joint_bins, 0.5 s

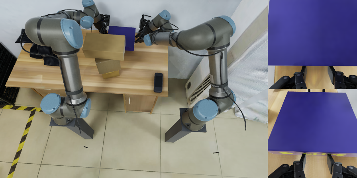R joints -58 -129 -92 -26 121 -50, 625 -29 69, 2 63 -77, 100 -3 0, 51. L joints -91 -118 -94 -57 76 89, 633 214 77, 0 -27 -96, -100 1 0, 50. Camera -306 -23 1065, 44 0 -90, 4 -100 2

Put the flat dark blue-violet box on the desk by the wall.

127 121 128 134 128 127 147 128 122 127 135 128 128 147
